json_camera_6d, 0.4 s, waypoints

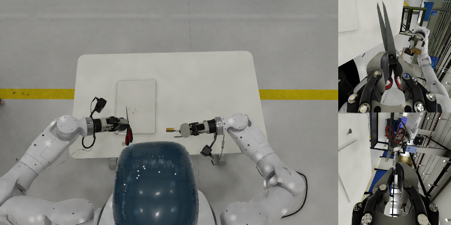R 54 80 1136, -99 16 -4, 1 -20 -98, 7. L -188 44 1159, 87 -8 49, 41 -43 -80, 15. Camera 1306, 2 -36 -93
{"right": {"position": [0.054, 0.080, 1.136], "rotation": [0.163, 0.967, -0.194, 0.012, -0.199, -0.980], "gripper": 0.007}, "left": {"position": [-0.188, 0.044, 1.159], "rotation": [-0.272, -0.898, 0.346, 0.410, -0.434, -0.802], "gripper": 0.015}}

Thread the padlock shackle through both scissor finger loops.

{"right": {"position": [0.053, 0.081, 1.137], "rotation": [0.163, 0.967, -0.194, 0.013, -0.199, -0.980], "gripper": 0.000}, "left": {"position": [-0.236, 0.037, 1.178], "rotation": [-0.230, -0.955, 0.188, 0.579, -0.289, -0.762], "gripper": 0.000}}
